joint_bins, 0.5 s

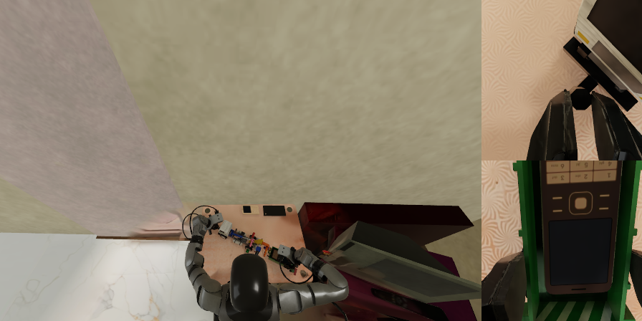R joints -32 -85 53 -25 40 38 30, 191 -215 42, 10 25 -96, 92 -39 -1, 64. L joints -53 43 -25 38 9 21 -71, 356 172 45, 19 -46 -87, -93 -37 -1, 13. Camera -55 50 1145, 64 0 -77, 2 -100 2

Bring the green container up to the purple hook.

127 134 131 132 123 129 128 73 128 128 128 128 128 128 128 0
